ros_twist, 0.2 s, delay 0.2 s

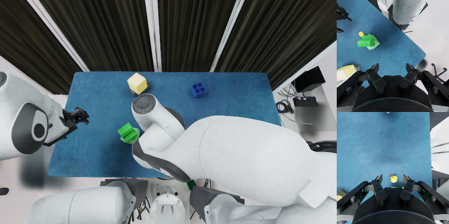R 298 100 100, 0 -3 -100, -100 9 -1, 66. L 240 389 246, 0 0 -100, -70 71 0, 85. Camera 114 21 851, 37 4 -93, 12 -99 0

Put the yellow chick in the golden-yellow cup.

right_twist: {linear: {x: -0.002, y: 0.028, z: -0.014}, angular: {x: 0.03, y: 0.01, z: 0.05}}
right_gripper: {position: 0.066}
left_twist: {linear: {x: 0.000, y: 0.000, z: 0.000}, angular: {x: 0.00, y: 0.00, z: 0.00}}
left_gripper: {position: 0.085}
